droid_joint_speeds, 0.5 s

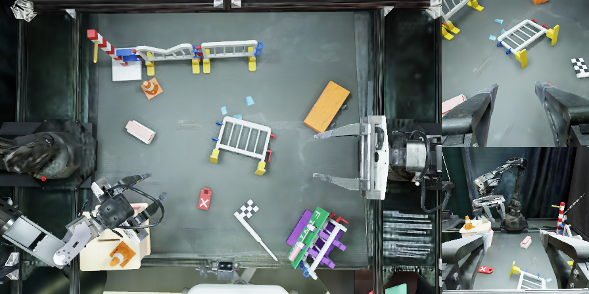R joints -1 -57 69 2 -14 -1, 2 -177 304, 2 100 3, 100 -2 -2, 63. L joints -46 -16 39 -122 -72 73, -68 158 195, 50 -64 -59, -78 -62 1, 43. Camera 8 -8 853, 2 3 -100, 0 -100 -3

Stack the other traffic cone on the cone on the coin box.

[0.00, 0.00, 0.00, 0.00, 0.00, 0.00, 0.00, 0.31, 0.03, 0.12, 0.07, 0.13, -0.11, 0.31]
